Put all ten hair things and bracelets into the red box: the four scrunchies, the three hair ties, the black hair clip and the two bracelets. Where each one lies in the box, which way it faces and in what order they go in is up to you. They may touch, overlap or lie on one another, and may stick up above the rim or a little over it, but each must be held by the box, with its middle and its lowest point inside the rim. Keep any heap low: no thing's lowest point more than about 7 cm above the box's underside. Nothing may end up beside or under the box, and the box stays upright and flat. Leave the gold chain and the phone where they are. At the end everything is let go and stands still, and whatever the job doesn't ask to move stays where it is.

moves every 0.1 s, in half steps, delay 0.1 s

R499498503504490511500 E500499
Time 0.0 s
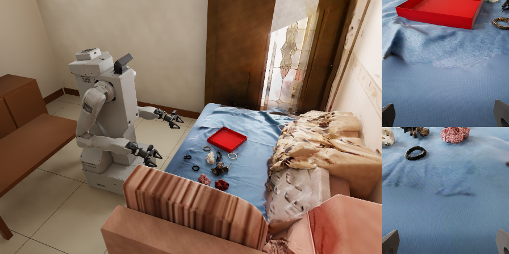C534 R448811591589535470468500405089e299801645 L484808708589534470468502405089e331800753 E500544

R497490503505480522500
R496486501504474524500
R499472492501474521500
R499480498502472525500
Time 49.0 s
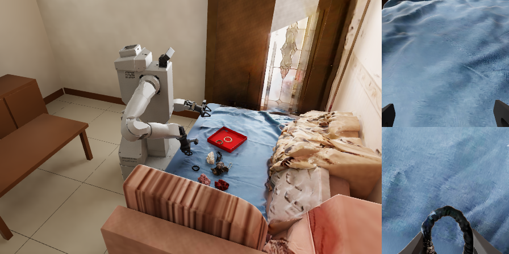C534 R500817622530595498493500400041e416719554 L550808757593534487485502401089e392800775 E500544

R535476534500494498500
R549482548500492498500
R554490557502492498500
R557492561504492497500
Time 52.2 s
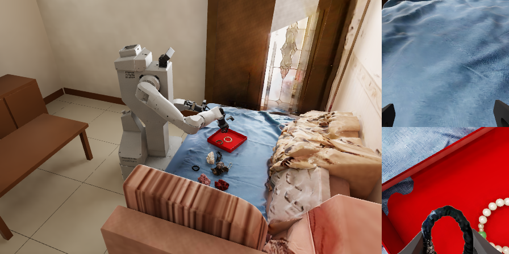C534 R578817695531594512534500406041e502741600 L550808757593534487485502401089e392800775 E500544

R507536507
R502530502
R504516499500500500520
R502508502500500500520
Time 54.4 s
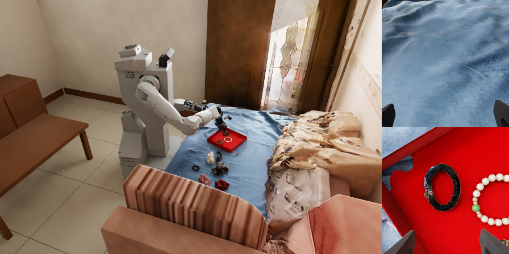C534 R568811687529595511532501405060e496738591 L550808758593534487485502401089e392800775 E500544

R462496431500516500500
R460498433500516500505
R459496435500514500505
R458498433500516500500
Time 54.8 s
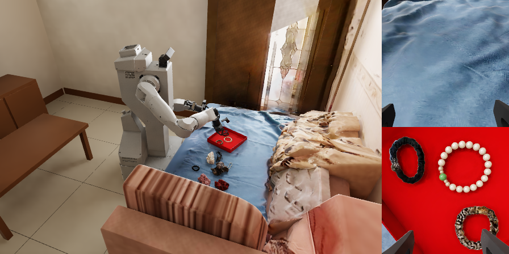C534 R562809675531595508522501403064e487736582 L550808758593534487485502401089e392800775 E500544

R457500433500516500500
R457500433500518500500
R457500433498518500500
R458498433498518500500
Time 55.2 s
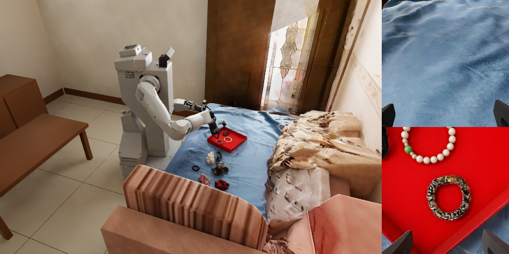C534 R552811663530595504511501401064e478733573 L550808758593534487485502401089e392800775 E500544

R471484433500518498500
R475478435499518496505
R466488432500518498505
R459492435500518500505
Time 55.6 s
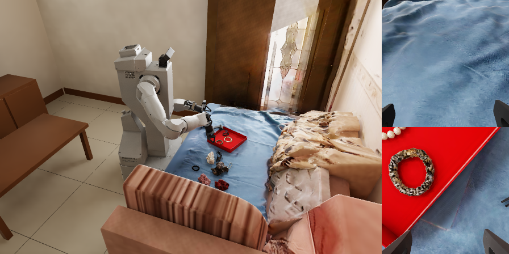C534 R545809651531595500500500400068e469726566 L550808758593534487485502401089e392800775 E500544

R462490432500520498500
R460494433500518500500
R467488434500518498500
R465490434500520498500
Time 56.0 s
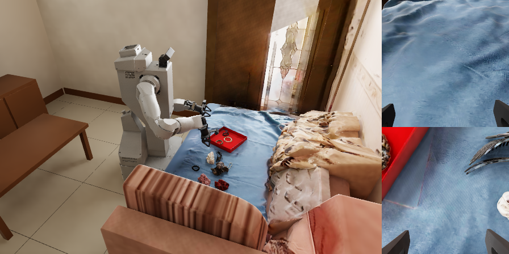C534 R537808639531595497488501401070e458722560 L550808758593534487485502401089e392800775 E500544

R461490437500520498500
R461492435500518498505
R460492433500518500505
R460494433498518500500
